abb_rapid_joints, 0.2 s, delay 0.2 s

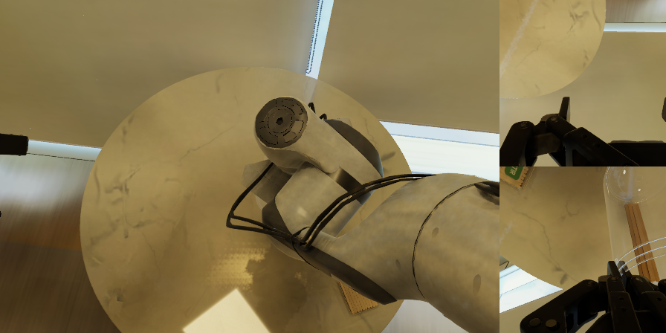R joints 16 -2 11 -142 -34 144 85, 474 -121 186, 30 -21 -93, 53 84 -2, 5. L joints 2 -63 8 -161 4 126 5, 349 366 399, 46 0 -89, 0 100 0, 88. Camera 70 -48 969, 45 6 -89, 13 -99 0
T_ROB_R: MoveAbsJ [16.4,-2.5,10.6,-141.5,-34.1,144.2,85.2], vmax, fine, tool0;
T_ROB_R: g_MoveTo 5.5;
T_ROB_L: MoveAbsJ [1.5,-62.5,8.3,-160.6,3.8,126.2,4.5], vmax, fine, tool0;
T_ROB_L: g_MoveTo 87.6;

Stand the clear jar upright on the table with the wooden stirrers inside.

T_ROB_R: MoveAbsJ [15.8,-1.4,13.6,-145.4,-65.1,146.0,114.5], vmax, fine, tool0;
T_ROB_R: g_MoveTo 0.0;
